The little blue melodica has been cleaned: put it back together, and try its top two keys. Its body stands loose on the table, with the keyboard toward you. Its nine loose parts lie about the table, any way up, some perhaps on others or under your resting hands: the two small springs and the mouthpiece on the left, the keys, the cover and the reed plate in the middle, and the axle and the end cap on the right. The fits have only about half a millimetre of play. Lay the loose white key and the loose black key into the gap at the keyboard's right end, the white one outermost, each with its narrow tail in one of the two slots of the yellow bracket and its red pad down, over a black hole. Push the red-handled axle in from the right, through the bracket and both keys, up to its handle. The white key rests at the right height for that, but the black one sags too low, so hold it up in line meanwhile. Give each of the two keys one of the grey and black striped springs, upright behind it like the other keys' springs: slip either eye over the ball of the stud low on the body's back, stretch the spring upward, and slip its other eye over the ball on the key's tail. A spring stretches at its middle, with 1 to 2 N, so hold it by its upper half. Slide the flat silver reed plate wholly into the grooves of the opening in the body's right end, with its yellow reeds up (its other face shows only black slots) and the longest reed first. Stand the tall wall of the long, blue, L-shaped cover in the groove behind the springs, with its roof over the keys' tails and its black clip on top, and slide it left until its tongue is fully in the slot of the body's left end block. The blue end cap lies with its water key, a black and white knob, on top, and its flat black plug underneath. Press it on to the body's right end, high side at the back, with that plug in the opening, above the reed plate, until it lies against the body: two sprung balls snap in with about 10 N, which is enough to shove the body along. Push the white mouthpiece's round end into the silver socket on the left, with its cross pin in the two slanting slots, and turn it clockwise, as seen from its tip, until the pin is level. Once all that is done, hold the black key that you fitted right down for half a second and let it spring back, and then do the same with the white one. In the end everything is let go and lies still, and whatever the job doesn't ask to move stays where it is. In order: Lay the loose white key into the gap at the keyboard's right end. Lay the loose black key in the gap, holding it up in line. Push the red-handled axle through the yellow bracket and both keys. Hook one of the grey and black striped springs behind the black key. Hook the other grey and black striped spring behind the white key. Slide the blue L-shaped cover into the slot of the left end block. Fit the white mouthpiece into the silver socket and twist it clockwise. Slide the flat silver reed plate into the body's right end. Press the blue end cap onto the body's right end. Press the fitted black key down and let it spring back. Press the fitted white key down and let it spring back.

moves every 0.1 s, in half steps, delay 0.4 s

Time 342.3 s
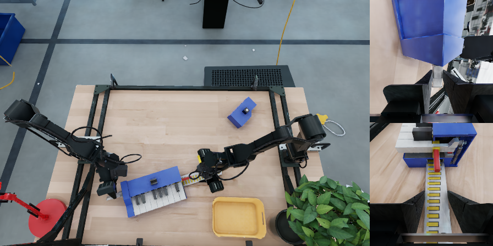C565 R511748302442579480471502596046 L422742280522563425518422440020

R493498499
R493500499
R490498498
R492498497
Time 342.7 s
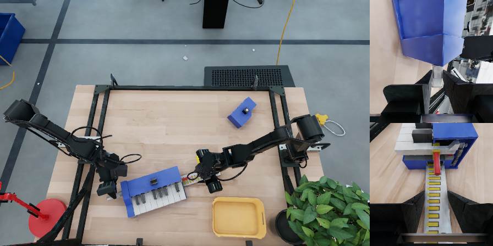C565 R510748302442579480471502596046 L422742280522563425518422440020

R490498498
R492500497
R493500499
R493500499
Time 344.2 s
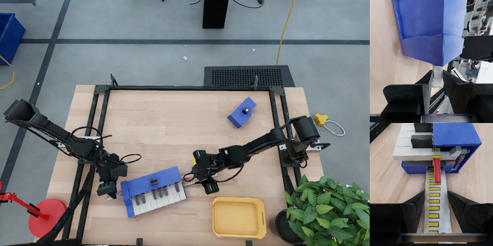C565 R506748301442579480471502596046 L422742280522563425518422440020

R478498494
R478500494
R473500494
R477500492500498500490
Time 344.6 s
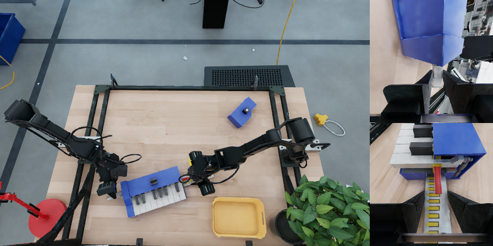C565 R501748299442579480470502596046 L422742280522563425518422440020

R490498498
hold
R499500503500500500514
R501502502500502500511
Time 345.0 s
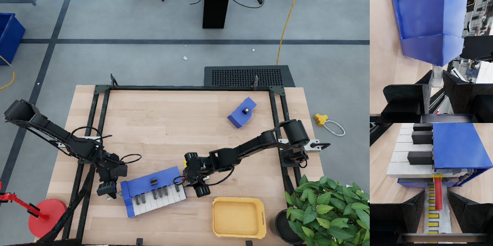C565 R496748298442579480470502595046 L422742280522563425518422440020

R498500501500500500508
R503504501
hold
hold
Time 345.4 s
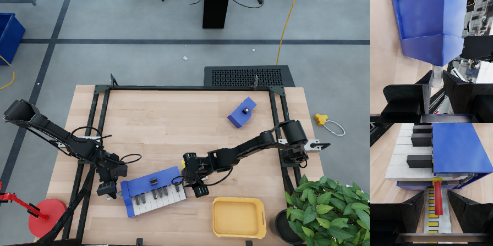C565 R496747298441579480470502596056 L422742280522563425518422440020

R511496504
R521490504
R525486507499500503500
R525484509
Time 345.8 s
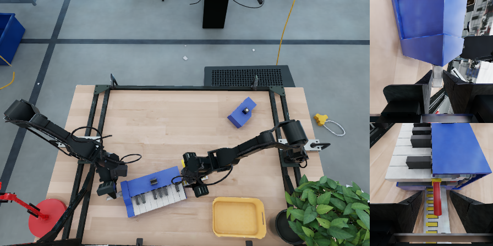C565 R496748298442579480470502595056 L422742280522563425518422440020

R526492511500500504481
R527498508500500504481
R528504510498500505489
R527500508
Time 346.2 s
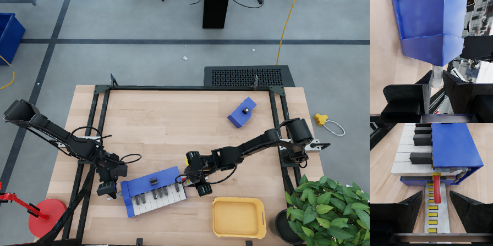C565 R500745300441578480470502595056 L422742280522563425518422440020

R528500510498500505500
R520498507
R520500507499500503483
R525500507499500503483
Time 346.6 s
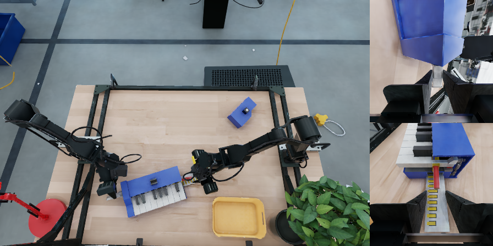C565 R506745301439576479470502595038 L422742280522563425518422440020

R530502509498500505489
R528500510
R527500508500500504500
R520500507
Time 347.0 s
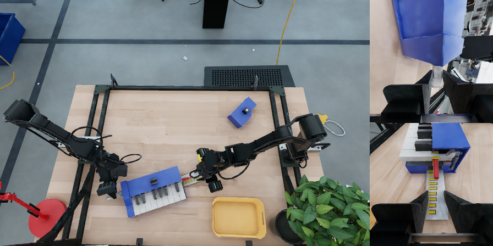C565 R511745303437575479470502595022 L422742280522563425518422440020

R520500507498500505500
R524502509
R528500510498500505500
R527500508
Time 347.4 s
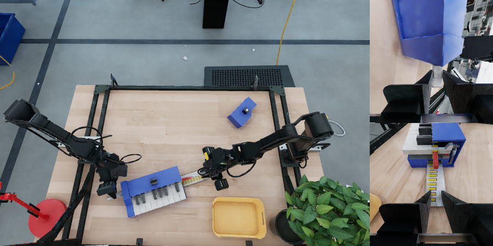C565 R516746304435573478470502595021 L422742280522563425518422440020

R528500510498500505500
R520500507
R511514504
R503524501
